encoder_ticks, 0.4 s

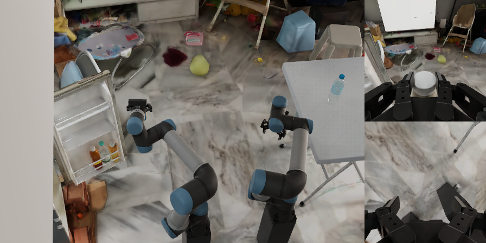R joints -204 -117 117 -90 -90 18, 325 -247 762, 0 -1 -100, -66 -75 0, 85. L joints -154 -104 105 -151 -124 18, 466 472 1020, 89 -19 -41, -20 -98 0, 35. Camera -1178 539 2800, 64 -11 -76, -17 -98 0
-270,712,3381,1025,1021,2247,85,291,862,3244,326,641,2251,35

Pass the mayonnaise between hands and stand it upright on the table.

-270,712,3381,1025,1021,2247,85,271,746,3399,339,473,2357,0
